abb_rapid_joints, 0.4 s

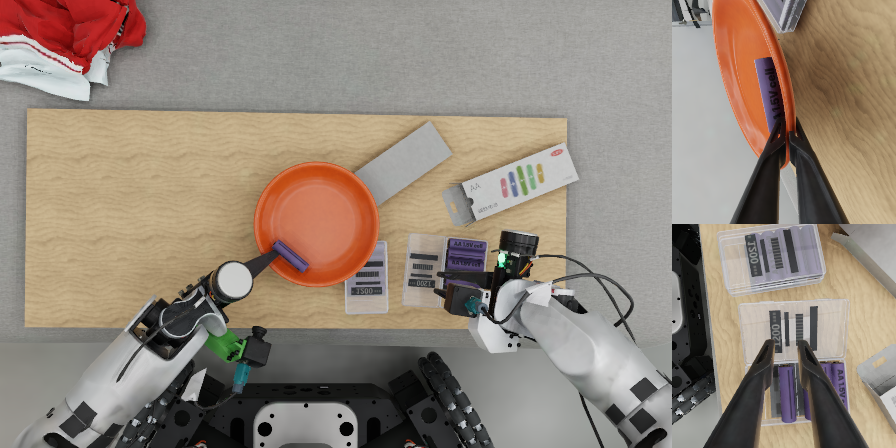R joints -43 -64 74 -4 31 32 6, 222 -160 73, 12 63 -77, 99 -12 6, 18. L joints -14 30 -38 -9 73 -26 -17, 240 53 73, 49 -67 -56, -34 44 -83, 4. Camera 287 7 830, 0 -4 -100, 4 -100 4
T_ROB_R: MoveAbsJ [-43.2,-63.8,73.5,-4.1,31.1,32.3,5.5], vmax, fine, tool0;
T_ROB_R: g_MoveTo 17.6;
T_ROB_L: MoveAbsJ [-14.1,30.0,-37.8,-9.2,73.2,-26.4,-17.4], vmax, fine, tool0;
T_ROB_L: g_MoveTo 4.4;

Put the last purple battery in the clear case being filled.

T_ROB_R: MoveAbsJ [-51.1,-52.2,75.1,-17.8,48.9,15.1,35.3], vmax, fine, tool0;
T_ROB_R: g_MoveTo 16.7;
T_ROB_L: MoveAbsJ [-4.5,23.2,-36.2,-15.9,75.4,-31.0,-1.8], vmax, fine, tool0;
T_ROB_L: g_MoveTo 0.0;
